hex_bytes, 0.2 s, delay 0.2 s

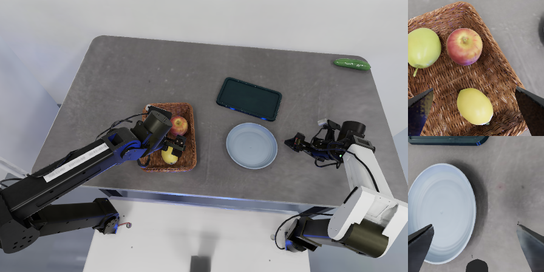R 341 749 366, -44 76 49, 85 52 -5, 84. L -104 677 359, 22 80 56, 93 0 -36, 84. Camera 848, 2 88 47, 100 -2 0

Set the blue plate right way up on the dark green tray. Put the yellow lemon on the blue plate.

7C78019A27F98377FAA9C7158268A497683B62A164
